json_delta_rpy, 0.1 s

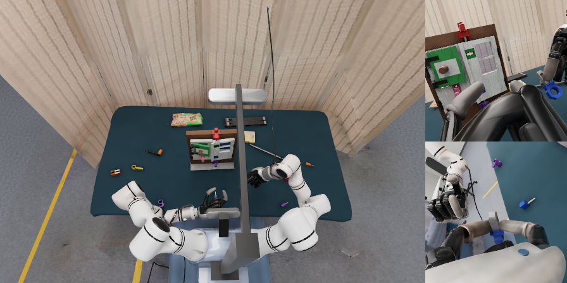R 286 -102 165, -31 84 -45, 59 -19 -78, 9, tips 14 97 112, 5 112 147, -8 78 94, -25 82 77, -43 76 77. L 233 9 210, 94 -33 13, -29 -93 -24, 32, tips 20 94 119, 44 122 142, 34 75 79, 51 74 70, 61 80 51. Camera -129 49 1255, 51 -2 -86, -2 -100 0

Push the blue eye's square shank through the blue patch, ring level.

{"right": {"position": {"x": 0.1, "y": 11.8, "z": 7.6}, "rotation": {"roll": 3.1, "pitch": 1.8, "yaw": -1.8}, "grip": 0.00}, "left": {"grip": 0.38}}
